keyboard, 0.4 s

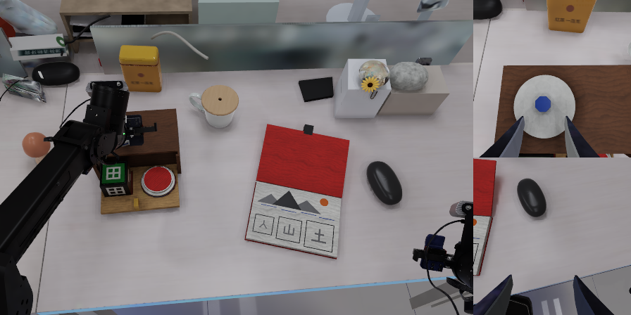R 430 696 232, 10 77 64, 99 0 -15, 59. L -203 732 481, -8 77 63, 99 0 13, 41. Camera 865, 6 86 50, 100 -7 0

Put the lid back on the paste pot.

L> a3 f14 w15 x1
